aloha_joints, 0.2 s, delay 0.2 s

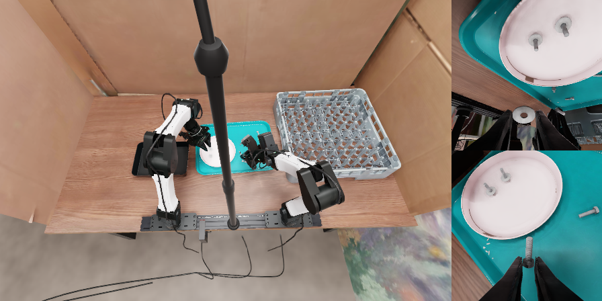R joints 20 82 34 -6 -26 -13, 289 -69 75, 38 59 -71, 70 -69 -19, 10. L joints -14 113 94 -80 27 -69, 310 100 130, -24 -40 -88, 85 -53 1, 20. Camera -187 10 989, 49 0 -87, -2 -100 -2
[-0.243, 1.970, 1.635, -1.401, 0.463, -1.200, 0.23, 0.350, 1.428, 0.589, -0.097, -0.449, -0.225, 0.11]

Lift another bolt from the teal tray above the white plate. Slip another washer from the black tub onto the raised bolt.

[-0.365, 2.036, 1.716, -1.384, 0.633, -1.371, 0.11, 0.413, 1.355, 0.462, 0.081, -0.501, -0.141, 0.00]
